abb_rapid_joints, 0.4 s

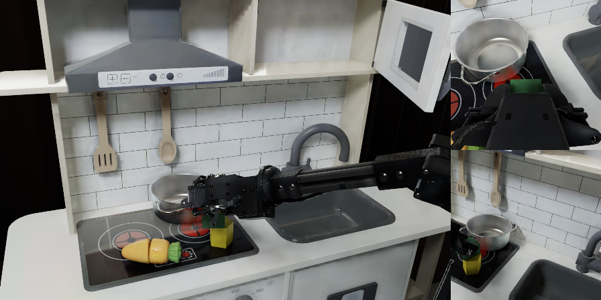R joints 35 -5 28 -60 51 91, 326 99 67, 74 -30 -60, -39 -92 -1, 36. Camera -201 334 410, 83 -40 -38, -42 -91 3
MoveAbsJ [35.2,-4.9,27.9,-60.0,51.2,91.3], vmax, fine, tool0;
g_MoveTo 36.1;

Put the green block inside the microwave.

MoveAbsJ [34.8,-6.6,28.0,-58.6,52.2,89.2], vmax, fine, tool0;
g_MoveTo 0.0;
